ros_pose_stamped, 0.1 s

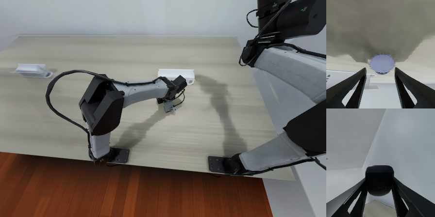R 479 -187 535, 48 50 72, 85 -47 -25, 52. L 373 48 31, 44 22 -87, -44 90 1, 62. Camera 56 4 564, 39 7 -92, 8 -100 -4
right_pose: {position: {x: 0.4794, y: -0.1866, z: 0.5353}, orientation: {x: -0.366, y: -0.082, z: -0.775, w: 0.509}}
right_gripper: {position: 0.0516}
left_pose: {position: {x: 0.3731, y: 0.0480, z: 0.0306}, orientation: {x: -0.219, y: 0.942, z: 0.061, w: 0.249}}
left_gripper: {position: 0.0617}

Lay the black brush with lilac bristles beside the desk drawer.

right_pose: {position: {x: 0.4605, y: -0.1964, z: 0.4965}, orientation: {x: -0.516, y: -0.097, z: -0.696, w: 0.489}}
right_gripper: {position: 0.0460}
left_pose: {position: {x: 0.3782, y: 0.0510, z: 0.0206}, orientation: {x: -0.220, y: 0.942, z: 0.064, w: 0.246}}
left_gripper: {position: 0.0582}
